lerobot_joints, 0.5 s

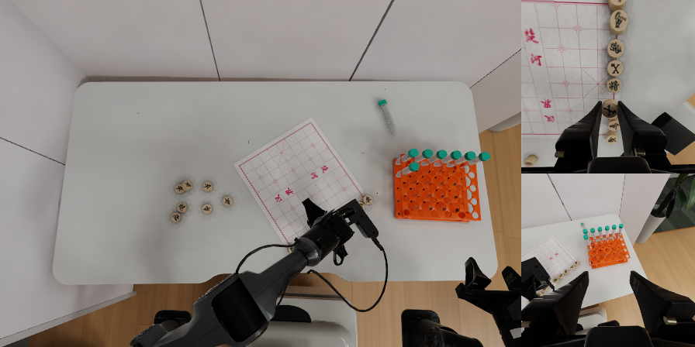R joints -19 24 -34 2 56 -2, 164 -351 272, 72 -17 -67, -24 -97 -2, 67. L joints -53 131 -94 -3 51 6, 259 -73 44, 6 -9 -99, -84 -54 0, 25. Camera 210 92 938, 22 0 -98, -1 -100 0
{"right_j1.pos": -19.4, "right_j2.pos": 24.5, "right_j3.pos": -34.5, "right_j4.pos": 2.3, "right_j5.pos": 55.6, "right_j6.pos": -2.5, "right_grip.pos": 67, "left_j1.pos": -53.0, "left_j2.pos": 131.3, "left_j3.pos": -93.9, "left_j4.pos": -2.9, "left_j5.pos": 51.4, "left_j6.pos": 5.9, "left_grip.pos": 25}

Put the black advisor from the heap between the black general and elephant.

{"right_j1.pos": -19.4, "right_j2.pos": 24.5, "right_j3.pos": -34.5, "right_j4.pos": 2.3, "right_j5.pos": 55.6, "right_j6.pos": -2.5, "right_grip.pos": 68, "left_j1.pos": -53.9, "left_j2.pos": 132.3, "left_j3.pos": -92.4, "left_j4.pos": -3.1, "left_j5.pos": 48.5, "left_j6.pos": 5.2, "left_grip.pos": 0}
